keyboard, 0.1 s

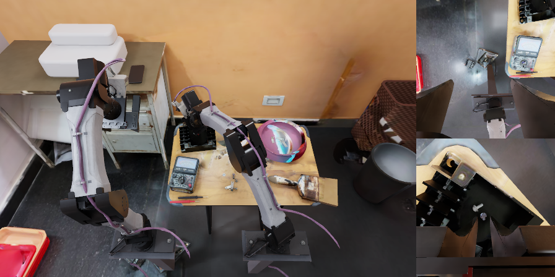R -72 879 642, -24 88 41, 72 -12 68, 19. L -284 593 457, 2 88 48, 100 1 -5, 87. Camera 905, -2 82 57, 100 3 0

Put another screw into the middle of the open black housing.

R> r11 i1 j1 z5
